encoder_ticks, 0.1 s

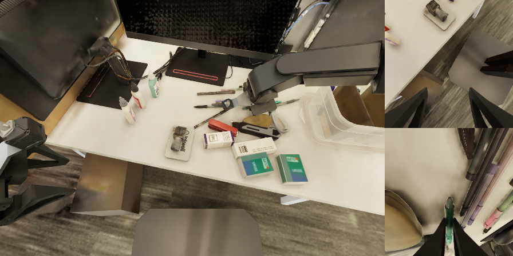R joints -77 32 111 -91 -43 25 68, 567 -184 12, 31 -25 -92, 94 21 26, 9. L joints -38 -68 27 145 72 -19 -68, 292 243 171, 24 -43 -87, -87 -50 0, 56. Torso joints 100. Base. Camera 219 26 461, 50 0 -87, 0 -100 0
1167,2415,3310,1014,1554,2334,2822,9,1621,1273,2353,3694,2869,1837,1276,56,100,0,0,2048

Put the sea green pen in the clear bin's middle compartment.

1147,2418,3308,1003,1530,2346,2838,0,1621,1273,2353,3694,2869,1837,1276,57,100,0,0,2048
